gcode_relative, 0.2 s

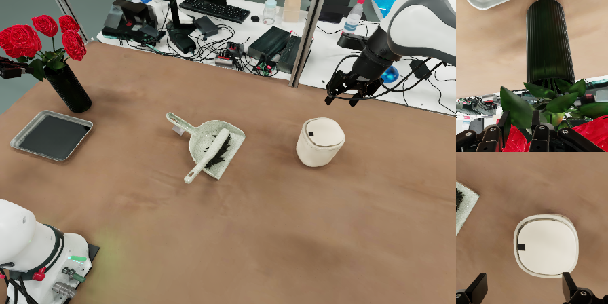R 624 -133 267, -13 22 -97, 47 -84 -26, 84. L 459 867 274, 75 -26 -61, 32 95 0, 25. Camera 21 10 798, 53 18 -83, 32 -95 0

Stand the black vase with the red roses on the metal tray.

T1 G91 G1 X-0.2 Y0.5 Z0.1 A0.1 B0.0 C0.1 S84.0
T2 G91 G1 X17.0 Y-5.8 Z-12.9 A-0.1 B0.0 C0.1 S26.1
